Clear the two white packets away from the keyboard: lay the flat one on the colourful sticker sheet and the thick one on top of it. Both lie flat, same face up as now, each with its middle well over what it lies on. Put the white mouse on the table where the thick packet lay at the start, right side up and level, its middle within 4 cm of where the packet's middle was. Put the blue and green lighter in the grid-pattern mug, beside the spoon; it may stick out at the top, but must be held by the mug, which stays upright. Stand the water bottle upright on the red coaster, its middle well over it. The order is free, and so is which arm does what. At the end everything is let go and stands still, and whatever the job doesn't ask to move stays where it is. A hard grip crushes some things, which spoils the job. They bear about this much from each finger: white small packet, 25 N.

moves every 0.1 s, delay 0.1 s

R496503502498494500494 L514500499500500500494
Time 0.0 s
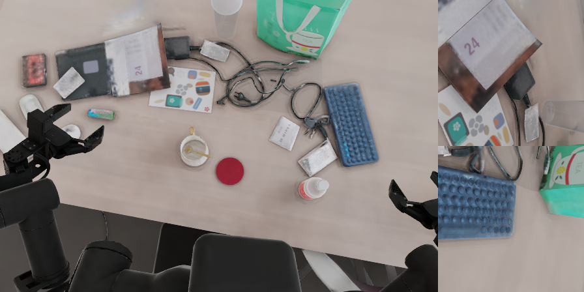C578 R628739286484557581598500520108e578730183 L415737327545556569584501445109e409723207

R491506504497488499494 L529500498500500500494
R488510507495482498488 L550501495500501500488
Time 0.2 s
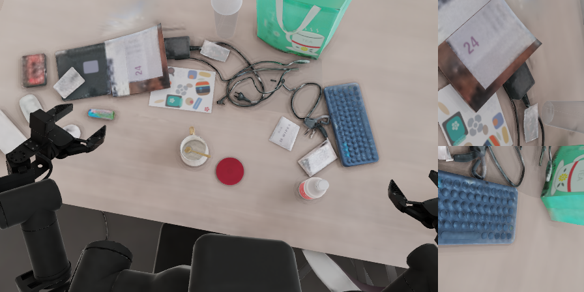C578 R626740287478558578596499528105e581729183 L419737327544556570584501446105e411724207

R484514508493478497488e540482496 L562501494499501500488
R484515509493476496488e545478499 L570503493499502500488
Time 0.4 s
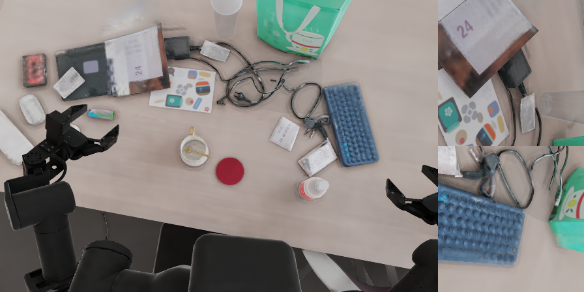C578 R623742289467562572591499542097e588726183 L431738325544557569584501446098e414726206

R483517508492475495488 L571504494500502500491
R482517508492474495491 L572507493500502499494
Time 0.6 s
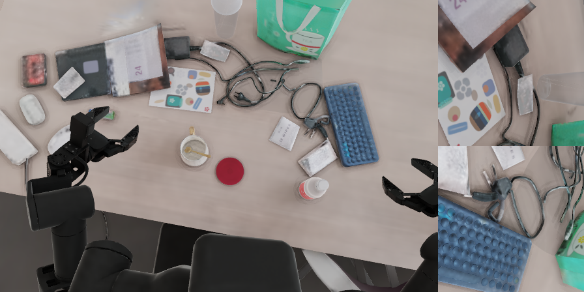C578 R619746290457567561581499558090e597721184 L444739324543558569584502446092e418728206

R482514510494474495495 L571508493
R483514511495474494500e539472519 L571512493e516506502
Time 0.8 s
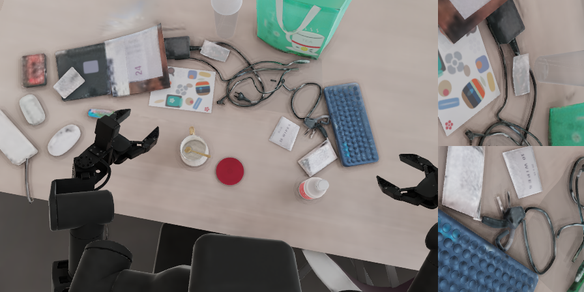C578 R615748292449571549569499573085e604717187 L457741323543558569584502446089e422729206

R482514511495474494500e539469522 L571514493e516506504
R484516508494474492500 L570517491499503499500
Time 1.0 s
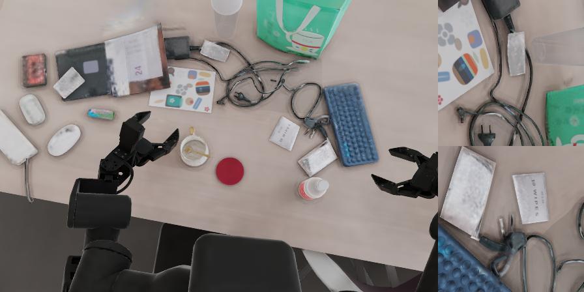C578 R611751294444574537554499584085e611712191 L470745322543557569584502446089e426731206

R483516509495474493500 L570518492
R483514511497474492500 L569523492
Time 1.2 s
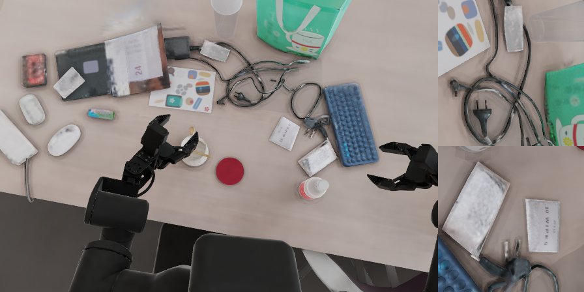C578 R608755295442578523537500593085e615708198 L483748321544558569584502446089e430732206

R484513512498474492500e516478539 L568525492
R483512512499474492500e511480540 L566528492499502500500
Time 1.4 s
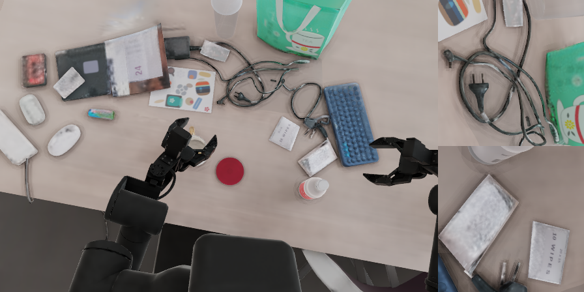C578 R604757298443581511519500598085e618705206 L496753319544557569584501445089e436733206

R486513511499474491500 L566529492e521504508
R483513513500474492500 L565530492e519504511
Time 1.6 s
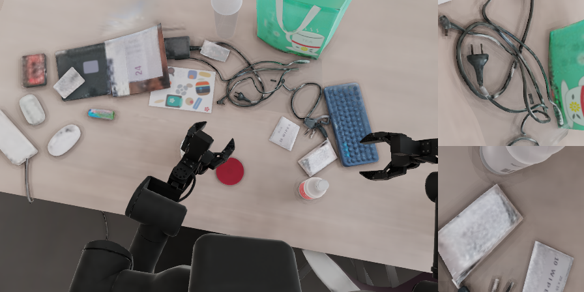C578 R601761299448585499500501600085e619703214 L509759318544558569584501445089e441734207

R481512515502474493500 L561532493
R482511514502475494500e492491540 L561534493498502500500
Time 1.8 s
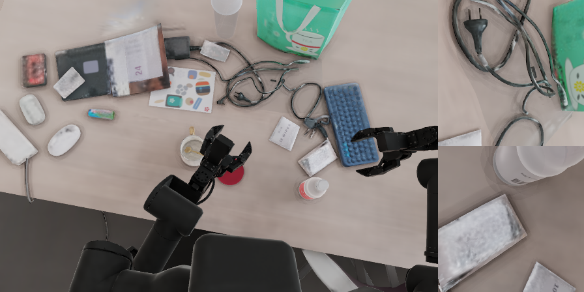C578 R598764301454588490480500598085e617702222 L521765317544558569583501445089e446734208

R483510513502476494500e492488537 L561536493
R488509511503478493500 L554532495e509504527
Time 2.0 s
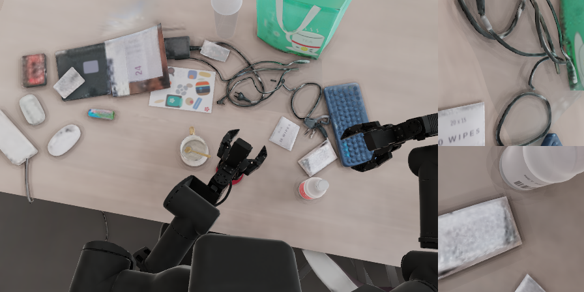C578 R595766304459590484464500593085e614701230 L533772315545558568583500445089e450735211

R486509511503480494500 L547531495
R489507508502485496500 L534523498
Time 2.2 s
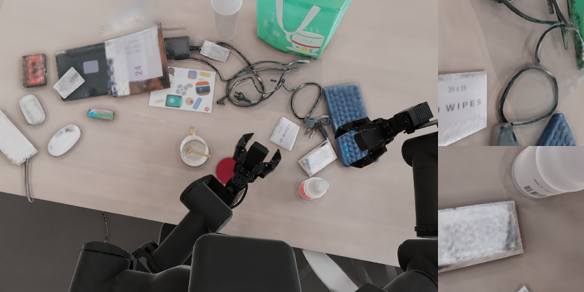C578 R592768305466592481450500587085e612700235 L542778315545559567583500444089e452735216

R491505507502489497500e496489518 L527518497
R496502504501494498500e501489509 L514508499
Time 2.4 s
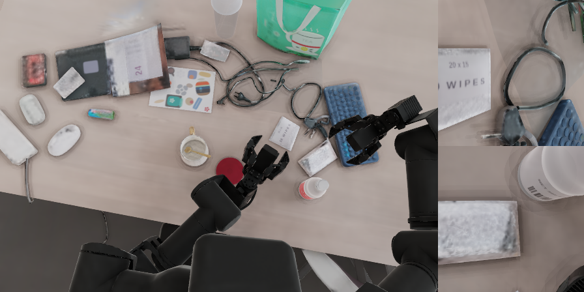C578 R589769307469593480444499583085e611699239 L547782314545559567583500444089e453736219

L505503499e498500508
Le497500505
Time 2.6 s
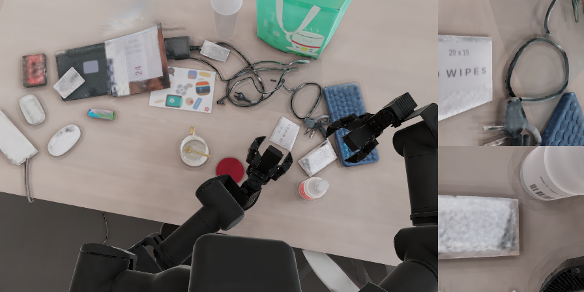C578 R590769307471593479442500581085e611698240 L549782313545559567583500444089e453736221

hold
hold
